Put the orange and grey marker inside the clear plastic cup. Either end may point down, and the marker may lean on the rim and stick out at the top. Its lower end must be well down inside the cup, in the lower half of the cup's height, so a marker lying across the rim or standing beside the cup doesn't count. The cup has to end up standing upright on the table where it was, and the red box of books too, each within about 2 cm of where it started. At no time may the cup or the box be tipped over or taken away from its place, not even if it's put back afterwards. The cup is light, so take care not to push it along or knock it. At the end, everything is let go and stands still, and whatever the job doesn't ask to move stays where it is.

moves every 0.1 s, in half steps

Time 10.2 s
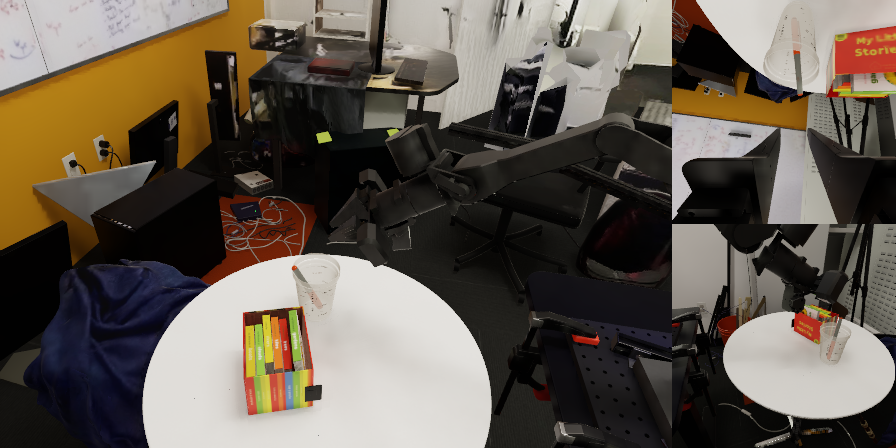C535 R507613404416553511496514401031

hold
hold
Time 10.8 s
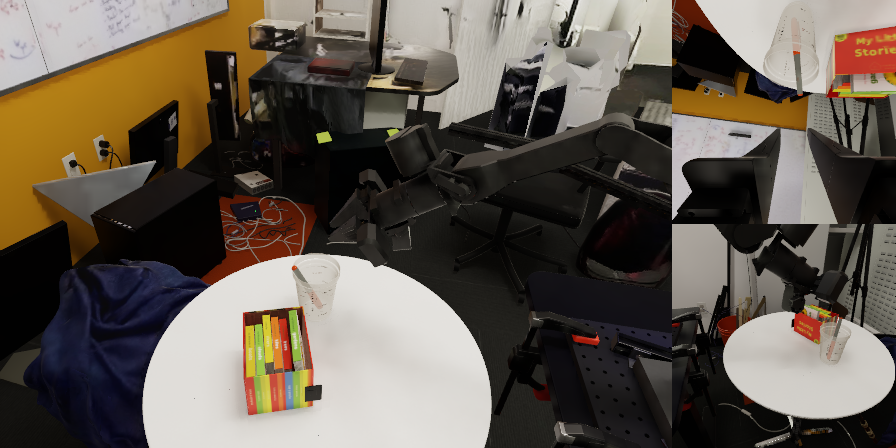C535 R507613404416553511496514401031

hold
hold
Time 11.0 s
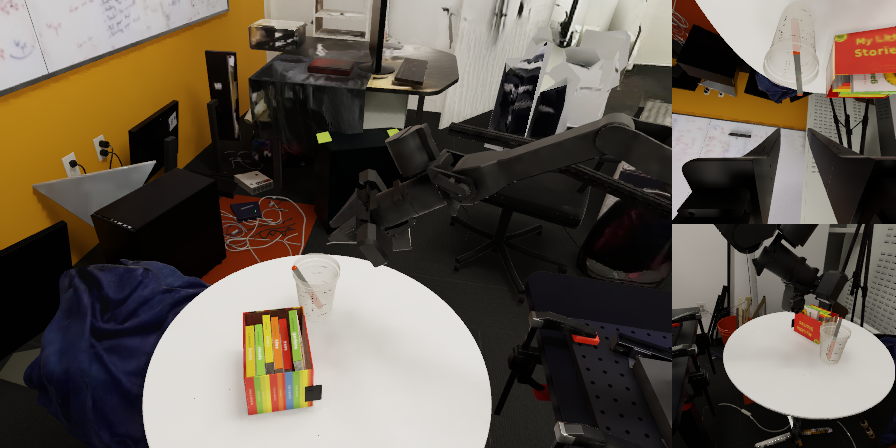C535 R507613404416553511496514401031

hold
hold
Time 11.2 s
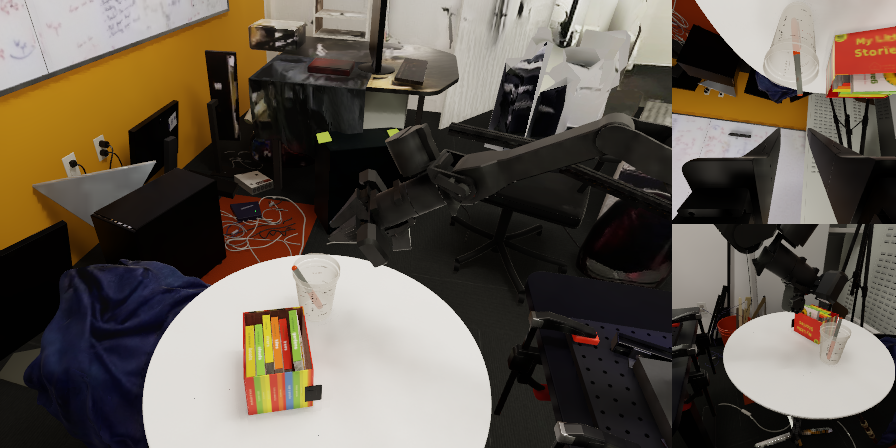C535 R507613404416553511496514401031

done
